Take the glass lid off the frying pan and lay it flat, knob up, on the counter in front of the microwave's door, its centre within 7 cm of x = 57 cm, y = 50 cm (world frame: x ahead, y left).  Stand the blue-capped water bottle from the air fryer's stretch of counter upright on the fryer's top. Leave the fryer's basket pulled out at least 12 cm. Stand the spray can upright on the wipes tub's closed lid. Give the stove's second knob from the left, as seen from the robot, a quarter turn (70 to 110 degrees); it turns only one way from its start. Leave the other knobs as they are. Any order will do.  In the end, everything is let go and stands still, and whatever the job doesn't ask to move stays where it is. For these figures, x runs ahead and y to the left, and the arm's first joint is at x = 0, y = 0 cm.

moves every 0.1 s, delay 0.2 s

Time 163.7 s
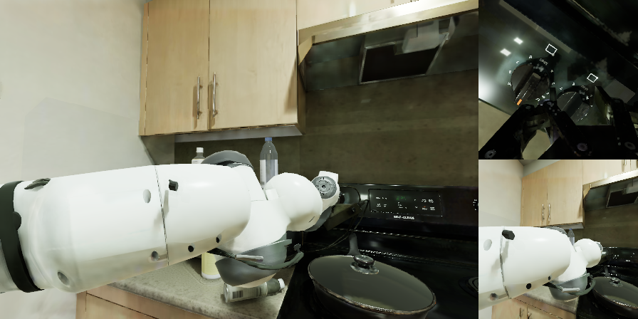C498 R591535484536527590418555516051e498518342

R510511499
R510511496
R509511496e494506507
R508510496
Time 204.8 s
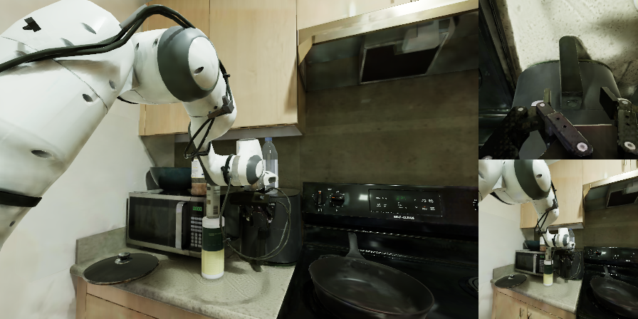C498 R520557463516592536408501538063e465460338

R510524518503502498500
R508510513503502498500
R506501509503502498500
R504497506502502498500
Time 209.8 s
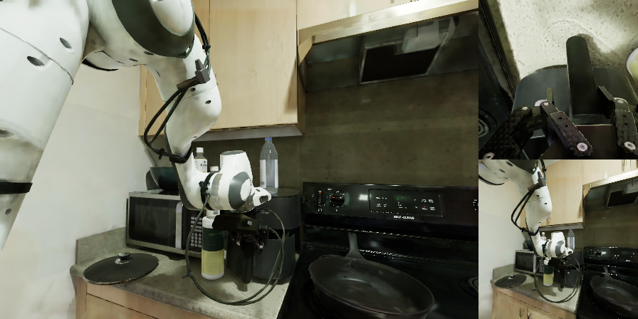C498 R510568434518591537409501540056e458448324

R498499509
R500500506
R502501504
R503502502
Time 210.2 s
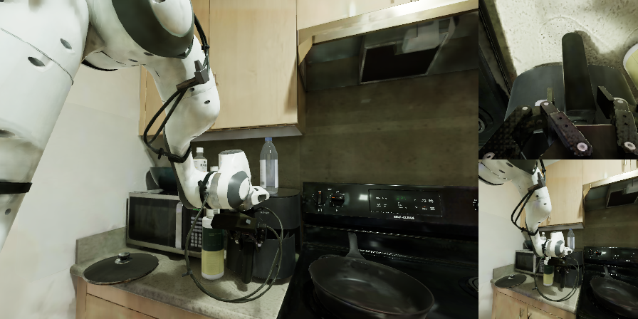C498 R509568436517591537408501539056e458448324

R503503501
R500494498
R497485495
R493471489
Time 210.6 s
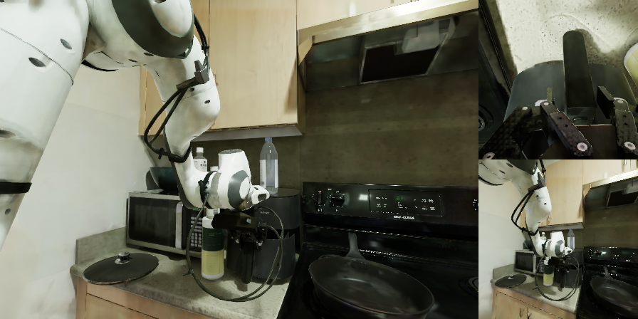C498 R509567436518591537408502539056e457448324

R490458482
R488458478
R488463475
R490477477
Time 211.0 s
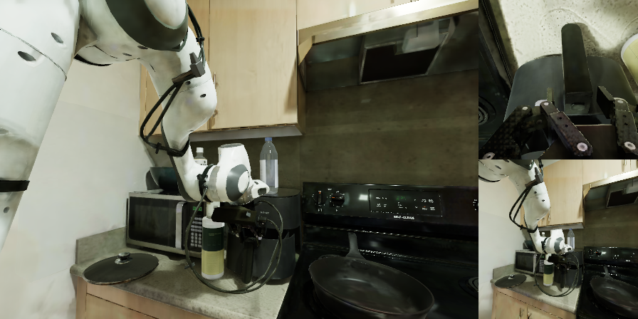C498 R509561436518590539408501540056e455447322

R491490480
R493498484
R494501487
R495501489
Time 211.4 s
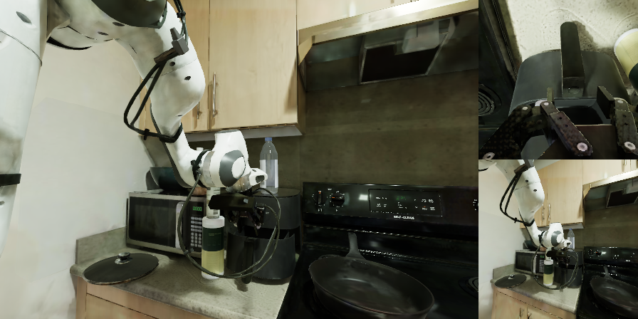C498 R508553433519590539408502540056e450443317

R495499490
R496498491
R497498493
R498498496
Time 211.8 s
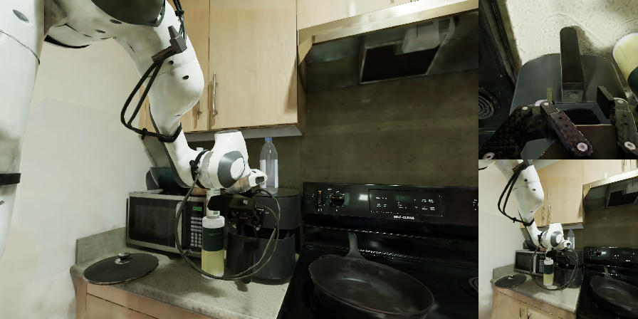C498 R507554432518591538408502540056e449443316

R499499498
hold
hold
R501501502
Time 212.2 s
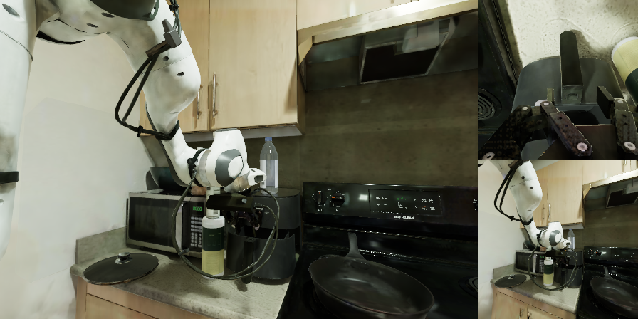C498 R506553430518591538408502539056e448442315

R501501502
R501501502
R501501502
R501501502
R501501502
R501501502
R501501502
R501501502
R501501502
R501501502
R501500502
R501500502
R501500502
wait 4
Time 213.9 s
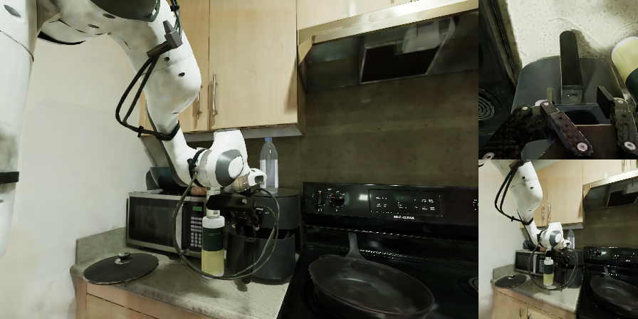C498 R506553430518591538408502539056e448442315

hold
hold
hold
hold
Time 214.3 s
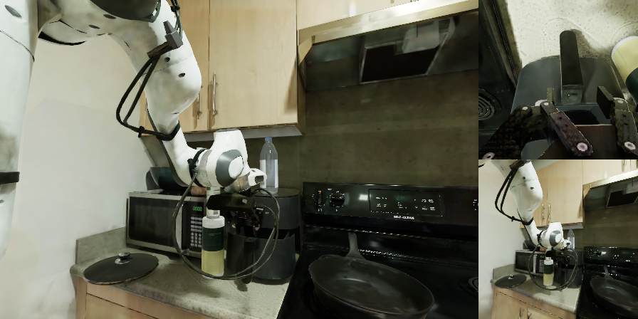C498 R506553430518591538408502539056e448442315

hold
hold
hold
hold
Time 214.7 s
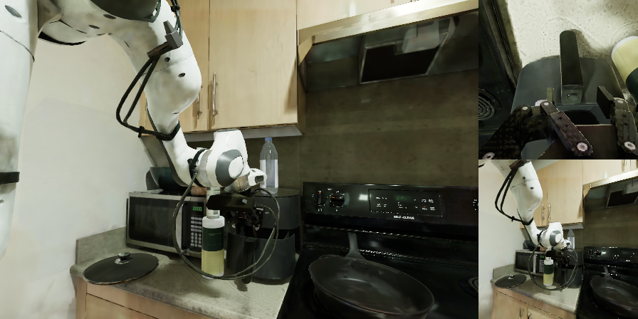C498 R506553430518591538408502539056e448442315

hold
hold
hold
hold
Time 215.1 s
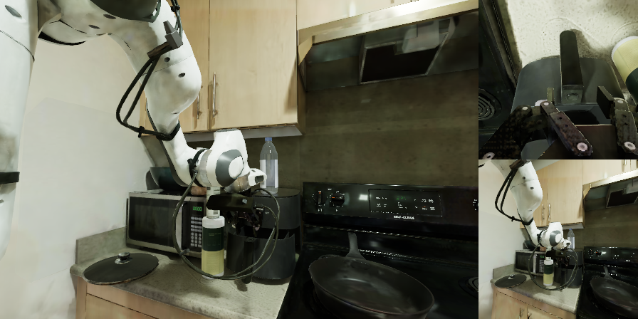C498 R506553430518591538408502539056e448442315

done
